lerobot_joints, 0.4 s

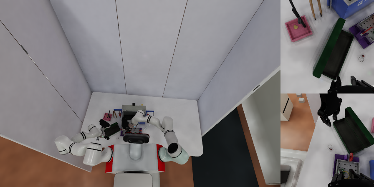R joints 67 116 -129 -63 -114 -68 144, 282 94 83, -5 37 -93, 99 12 0, 20. L joints -12 -72 133 110 129 60 -196, 233 272 57, 14 -11 -98, -58 -81 1, 30. Camera -186 -14 1447, 54 -1 -84, 0 -100 1
{"right_j1.pos": 66.9, "right_j2.pos": 116.3, "right_j3.pos": -128.6, "right_j4.pos": -62.6, "right_j5.pos": -113.9, "right_j6.pos": -68.1, "right_j7.pos": 143.8, "right_grip.pos": 32, "left_j1.pos": -12.3, "left_j2.pos": -72.0, "left_j3.pos": 133.3, "left_j4.pos": 109.7, "left_j5.pos": 129.3, "left_j6.pos": 60.3, "left_j7.pos": -195.7, "left_grip.pos": 48}

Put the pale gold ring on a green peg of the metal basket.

{"right_j1.pos": 68.4, "right_j2.pos": 116.0, "right_j3.pos": -132.1, "right_j4.pos": -61.1, "right_j5.pos": -110.7, "right_j6.pos": -64.6, "right_j7.pos": 144.1, "right_grip.pos": 22, "left_j1.pos": -12.3, "left_j2.pos": -72.0, "left_j3.pos": 133.3, "left_j4.pos": 109.7, "left_j5.pos": 129.3, "left_j6.pos": 60.3, "left_j7.pos": -195.7, "left_grip.pos": 49}
